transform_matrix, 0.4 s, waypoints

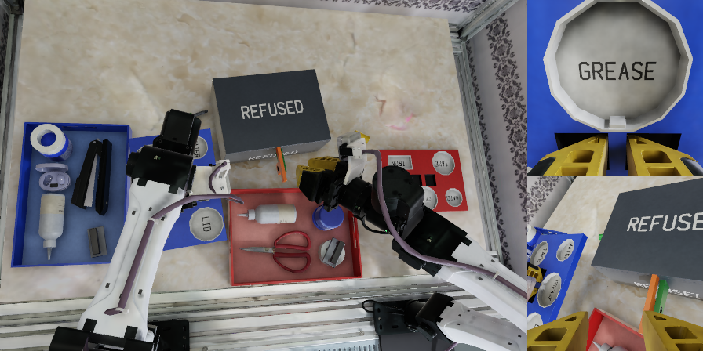R 309 -16 196, 60 62 -52, 43 -79 -45, 33. L 289 224 108, 7 -5 -100, -99 -12 -7, 10. Camera 153 202 860, 20 -19 -96, -5 -98 19
right matrix: 0.681 0.426 0.596 0.309 -0.047 -0.787 0.616 -0.016 0.731 -0.447 -0.516 0.196; gripper: 0.033
left matrix: 0.119 -0.990 0.075 0.289 -0.991 -0.124 -0.053 0.224 0.062 -0.068 -0.996 0.108; gripper: 0.010

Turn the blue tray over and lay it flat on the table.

right matrix: 0.705 0.255 0.662 0.283 0.030 -0.943 0.331 -0.008 0.709 -0.213 -0.672 0.142; gripper: 0.034
left matrix: -0.003 -1.000 0.003 0.273 -1.000 0.003 -0.005 0.232 0.005 -0.004 -1.000 0.060; gripper: 0.000
